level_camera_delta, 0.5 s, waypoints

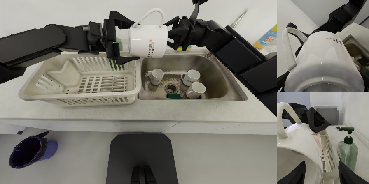R 75 160 329, -100 0 1, 1 0 100, 46. L -6 163 281, 100 2 0, -1 72 -69, 91. Base. Camera 413, 0 86 51, 100 0 0

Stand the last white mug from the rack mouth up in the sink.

R496501498501498499454 L500500500500500500459
